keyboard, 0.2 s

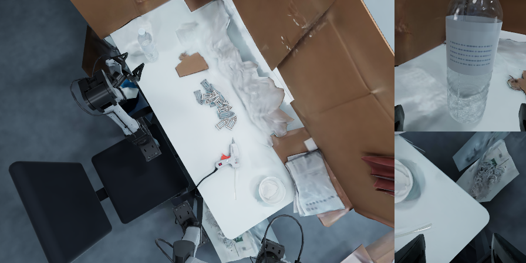R 239 792 -287, 26 97 -1, -32 7 -95, 56. L -299 963 488, 58 5 81, 81 -8 -58, 98. Camera 1060, 0 99 15, 100 0 0

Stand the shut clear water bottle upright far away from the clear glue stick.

esc
